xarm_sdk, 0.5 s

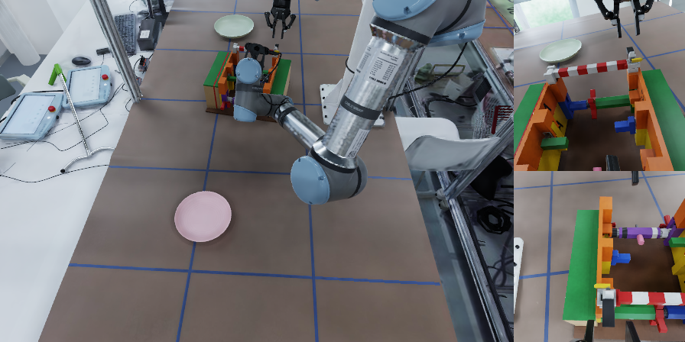R 339 -182 234, 8 51 -85, 98 -18 -1, 35. L 434 75 218, -1 -76 -65, -98 15 -16, 0. Camera 377 1112 1026, 3 -58 -82, -100 -4 0
right.set_servo_cartesian([339.2, -182.2, 234.4, -179.3, -31.3, 79.5])
right.set_gripper_position(335)
left.set_servo_cartesian([434.3, 74.9, 217.6, -166.4, -47.8, -108.7])
left.set_gripper_position(0)

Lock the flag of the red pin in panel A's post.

right.set_servo_cartesian([337.4, -198.4, 260.1, -179.4, -31.4, 79.5])
right.set_gripper_position(333)
left.set_servo_cartesian([453.1, 109.5, 202.6, -163.8, -48.0, -110.0])
